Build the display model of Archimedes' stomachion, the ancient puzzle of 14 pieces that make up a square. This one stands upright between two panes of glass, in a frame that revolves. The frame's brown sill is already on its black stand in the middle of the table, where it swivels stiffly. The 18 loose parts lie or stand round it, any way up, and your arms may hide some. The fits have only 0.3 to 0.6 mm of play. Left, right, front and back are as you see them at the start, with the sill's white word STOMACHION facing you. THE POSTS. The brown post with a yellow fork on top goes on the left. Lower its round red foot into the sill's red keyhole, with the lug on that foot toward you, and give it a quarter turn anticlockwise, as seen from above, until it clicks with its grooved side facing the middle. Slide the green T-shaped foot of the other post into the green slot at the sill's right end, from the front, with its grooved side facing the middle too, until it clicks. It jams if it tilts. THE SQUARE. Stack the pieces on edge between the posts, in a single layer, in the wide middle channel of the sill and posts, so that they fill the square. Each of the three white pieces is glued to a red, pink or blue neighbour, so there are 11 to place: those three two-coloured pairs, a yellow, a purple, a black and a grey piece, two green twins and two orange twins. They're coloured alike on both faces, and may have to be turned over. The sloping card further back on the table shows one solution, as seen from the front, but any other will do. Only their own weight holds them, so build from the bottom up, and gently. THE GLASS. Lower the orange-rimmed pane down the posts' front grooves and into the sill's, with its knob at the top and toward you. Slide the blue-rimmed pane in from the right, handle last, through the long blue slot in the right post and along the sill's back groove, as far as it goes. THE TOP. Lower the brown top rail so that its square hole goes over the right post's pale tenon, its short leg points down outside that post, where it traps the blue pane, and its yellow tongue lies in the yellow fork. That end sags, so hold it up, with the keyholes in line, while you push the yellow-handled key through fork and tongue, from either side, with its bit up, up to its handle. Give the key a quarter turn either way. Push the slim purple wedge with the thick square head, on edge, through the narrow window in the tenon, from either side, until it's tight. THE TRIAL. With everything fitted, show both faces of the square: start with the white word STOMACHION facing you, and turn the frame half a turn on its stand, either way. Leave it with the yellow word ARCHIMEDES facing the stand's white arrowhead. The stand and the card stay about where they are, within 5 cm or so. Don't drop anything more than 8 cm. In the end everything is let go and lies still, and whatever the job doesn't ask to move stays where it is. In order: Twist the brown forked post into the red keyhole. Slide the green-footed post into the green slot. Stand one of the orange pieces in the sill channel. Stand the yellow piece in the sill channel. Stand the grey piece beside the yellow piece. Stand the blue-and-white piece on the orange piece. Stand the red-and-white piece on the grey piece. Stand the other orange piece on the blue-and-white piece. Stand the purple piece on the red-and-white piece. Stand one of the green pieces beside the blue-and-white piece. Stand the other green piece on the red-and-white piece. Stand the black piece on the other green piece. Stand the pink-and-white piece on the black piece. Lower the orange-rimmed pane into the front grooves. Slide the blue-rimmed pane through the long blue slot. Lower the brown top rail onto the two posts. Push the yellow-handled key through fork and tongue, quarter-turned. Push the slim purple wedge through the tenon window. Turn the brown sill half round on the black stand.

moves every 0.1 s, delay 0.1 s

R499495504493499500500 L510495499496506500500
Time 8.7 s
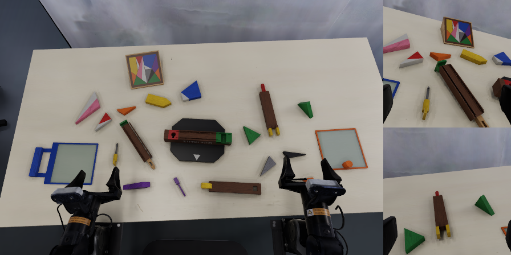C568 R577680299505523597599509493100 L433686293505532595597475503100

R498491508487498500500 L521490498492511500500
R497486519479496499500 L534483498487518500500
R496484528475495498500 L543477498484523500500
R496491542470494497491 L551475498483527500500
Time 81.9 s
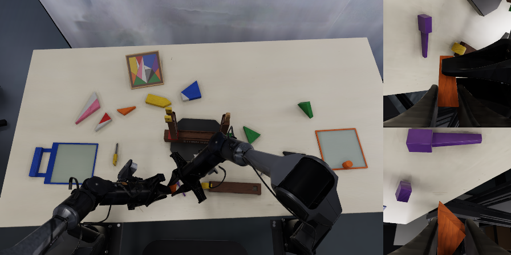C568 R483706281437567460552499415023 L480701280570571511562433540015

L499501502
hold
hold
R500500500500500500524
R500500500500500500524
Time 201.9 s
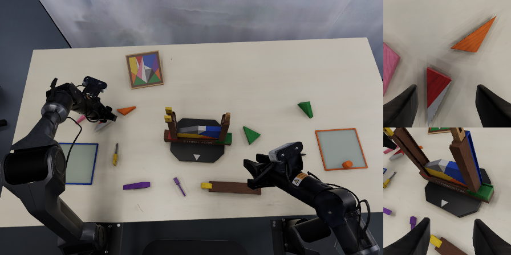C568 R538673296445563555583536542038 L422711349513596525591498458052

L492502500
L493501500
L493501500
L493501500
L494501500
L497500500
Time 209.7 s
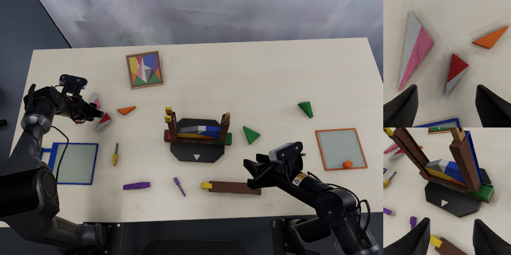C568 R538673296445563555583536542038 L413694344505593536598503479052

L469450450507475502500
L471454445507474502500
L473457442508473501500
L477462438509472501500
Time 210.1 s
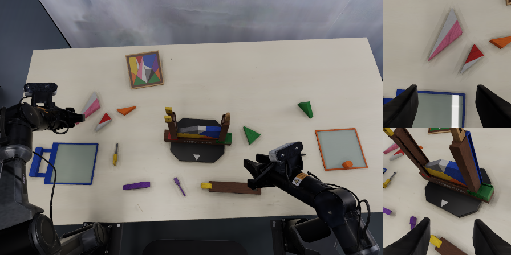C568 R538673296445563555583536542038 L404676330492588546600506506052

L479466436509471501500
L484473439509473501500
L486479443508475500500
L490486451507479500500
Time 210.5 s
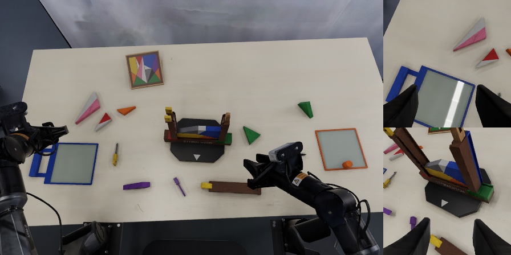C568 R538673296445563555583536542038 L399663312476581553593505535052

L493491458505482500500
L495498472502488500500
L496502483500492500500
L497505490498496500500
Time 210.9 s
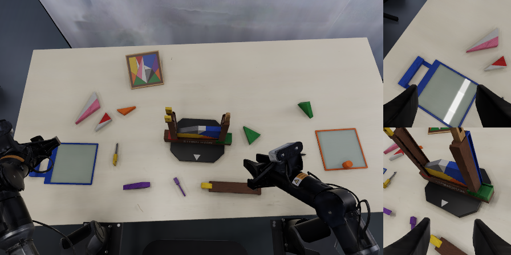C568 R538673297445563555583536542038 L398659302467577555587502550052

L497505492498497500500
L498504492
L498504492
L498504494
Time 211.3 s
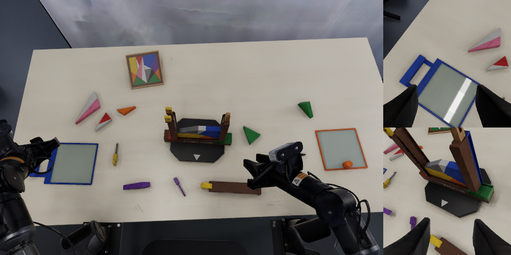C568 R538673297445563555583536542038 L397659301466577554586502551052

L499503496
L499501498
hold
hold
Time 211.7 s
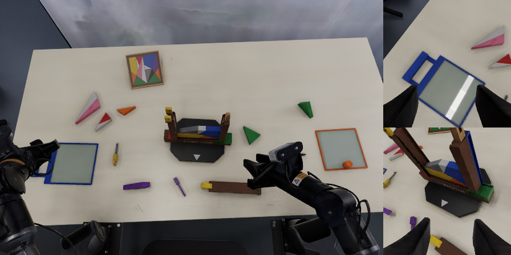C568 R538673297445563555583536542038 L397660299465578552585502553052

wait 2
L502505513497506500500
L504510526494512499500
L507517541491519499500
L509522554490524499500
L514527562490527499500
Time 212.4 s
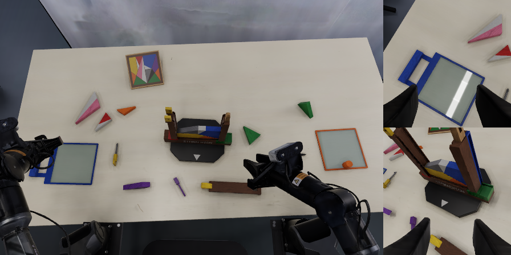C568 R538673297445563555583536542038 L397665305472583549590506542052

L518531565491528499500
L522538563491528499500
L524540560492528498500
L527545555493527498500
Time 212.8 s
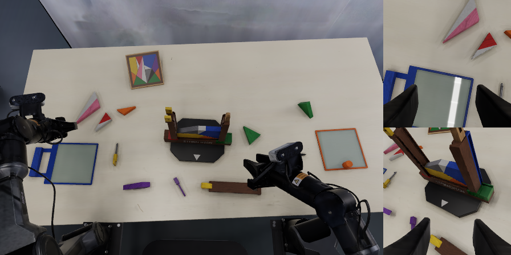C568 R538673297445563555583536542038 L402677324488590542599507513052

L529547552493526498500
L531550547494525498500
L532551543494524498500
L531548536495521498500
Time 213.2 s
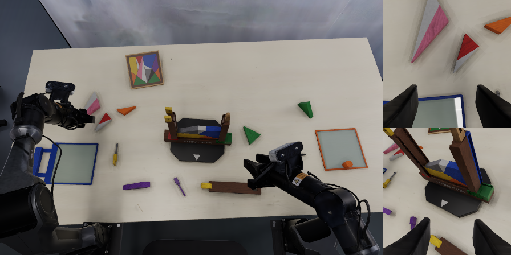C568 R538673297445563555583536542038 L410694338502595532599504484052

L529544530496518498500
L524536523498514498500
L521530520499512498500
L514518515500507499500
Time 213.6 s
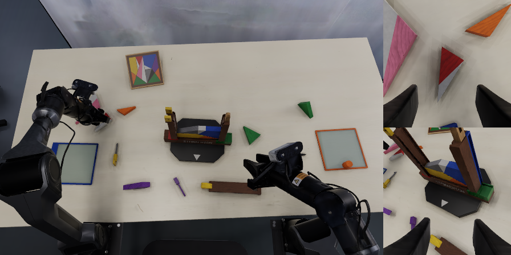C568 R538673297445563555583536542038 L417709345509597524594500465052

L509508511501504499500
L506502508
L505500507
L505500507
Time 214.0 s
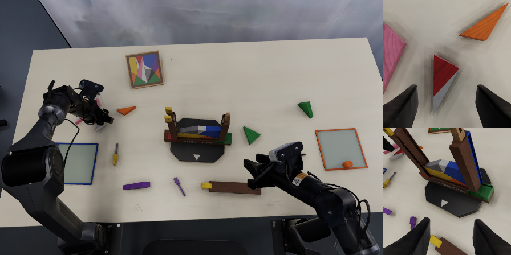C568 R538673297445563555583536542038 L419712346511597523592499461052

L504500507
L503500506
L502500503
L502500501
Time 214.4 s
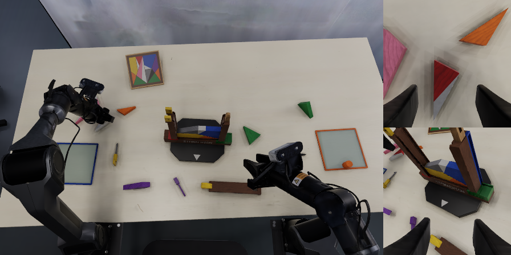C568 R538673297445563555583536542038 L420712348511596524592499461052

hold
hold
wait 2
L501509503
L502517505
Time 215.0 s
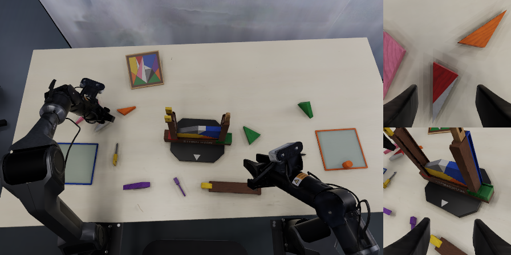C568 R538673297445563555583536542038 L420712348512596524592499460052

L502522507
L502521506501501500500
L502518504
L502515503
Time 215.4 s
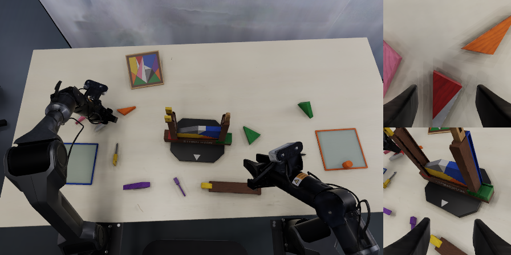C568 R538673297445563555583536542038 L421718351512596525592499460052

L501512499
L501511498
L501510497
L502511498
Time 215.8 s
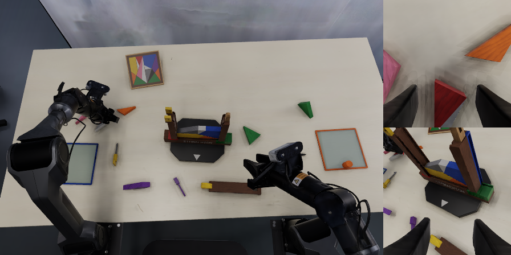C568 R538673297445563555583536542038 L421722352512596526592500460052

L502512498
L502512498
L501508497
L500505497
